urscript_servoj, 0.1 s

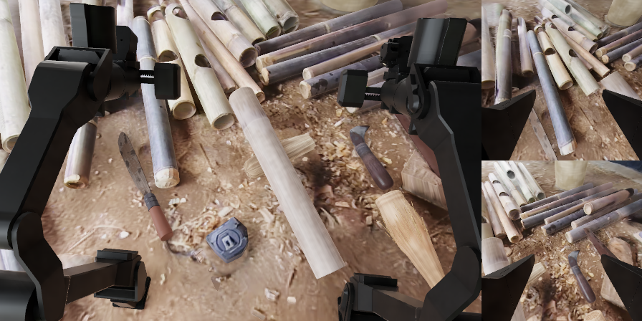R joints 0 70 74 -42 1 0, 358 -234 293, 78 -2 -62, -1 -100 1, 86. L joints 1 69 73 -44 1 -1, 348 230 286, 76 -1 -64, 0 -100 2, 86. Camera -112 -13 726, 54 6 -84, 10 -100 0
servoj([-0.0014, 1.2206, 1.2923, -0.7416, 0.0182, 0.0004]) # right
rq_move(0) # right
servoj([0.0101, 1.1993, 1.2729, -0.7731, 0.0158, -0.0112]) # left
rq_move(0) # left

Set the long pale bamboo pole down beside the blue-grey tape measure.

servoj([0.0152, 1.2309, 1.2898, -0.7565, 0.0140, 0.0030]) # right
